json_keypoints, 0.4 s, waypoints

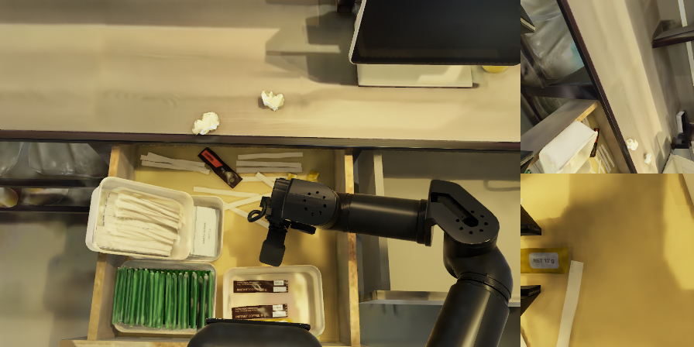R 405 -65 -179, 18 -5 -98, 24 97 0, 47. L 265 532 198, 70 -40 -59, -50 -86 -2, 105. Camera 143 -10 904, 31 1 -95, 2 -100 0
{"right": {"points": [383.6, -59.7, -60.7, 396.8, -97.8, -178.6, 412.6, -32.9, -178.9]}, "left": {"points": [180.3, 579.9, 268.5, 233.3, 478.4, 196.6, 295.9, 586.1, 198.7]}}

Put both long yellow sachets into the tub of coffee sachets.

{"right": {"points": [383.9, -58.8, -58.1, 403.3, -73.0, -176.1, 408.0, -53.6, -175.9]}}
